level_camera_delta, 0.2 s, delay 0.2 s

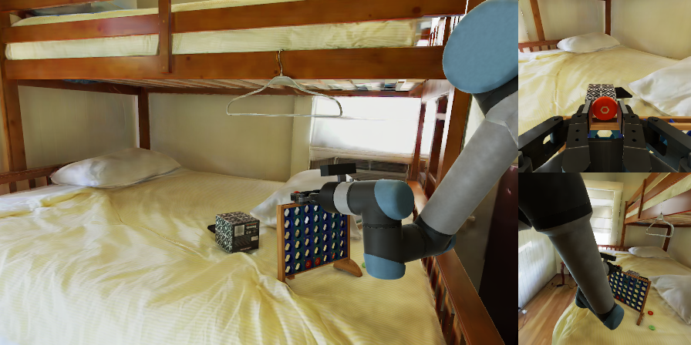R 121 219 808, -52 23 82, 85 1 53, 29. Camera 484, 1 19 98, 100 -3 0

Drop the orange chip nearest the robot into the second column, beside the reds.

R500504499500500500471
